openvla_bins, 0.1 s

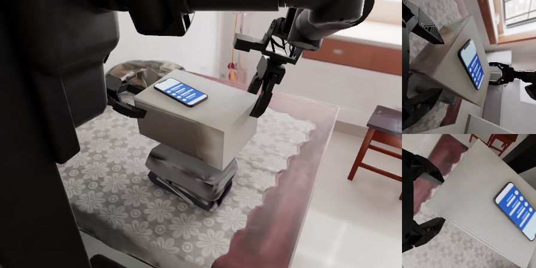R 149 -73 954, -31 77 56, -2 -59 81, 86. L -149 -83 981, 89 36 28, 2 59 -80, 103. Camera 749, 1 -81 -59

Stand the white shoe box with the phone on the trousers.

127 132 121 129 128 128 198 127 132 122 129 127 127 255
